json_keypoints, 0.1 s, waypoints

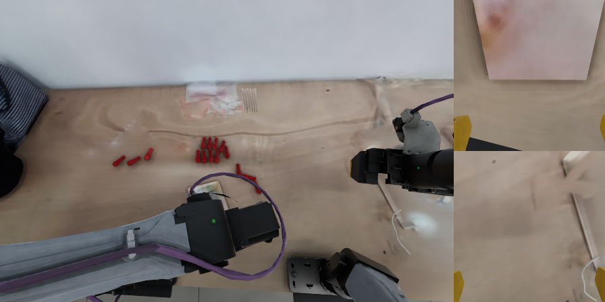R 204 -305 152, 29 -3 -96, -10 -99 0, 92. L 64 34 52, -1 0 -100, 38 -92 0, 93. Camera 53 2 555, 43 4 -90, 4 -100 -2
{"right": {"points": [168.9, -301.4, 266.3, 209.9, -249.7, 151.5, 198.5, -361.1, 151.9]}, "left": {"points": [64.2, 34.2, 171.9, 85.1, -17.8, 51.7, 42.0, 86.6, 52.1]}}

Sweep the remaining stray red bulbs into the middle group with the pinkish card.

{"right": {"points": [168.9, -301.3, 266.6, 209.1, -249.3, 151.4, 197.9, -361.7, 152.1]}, "left": {"points": [65.2, 33.3, 150.7, 87.3, -19.5, 31.1, 43.7, 84.7, 30.4]}}
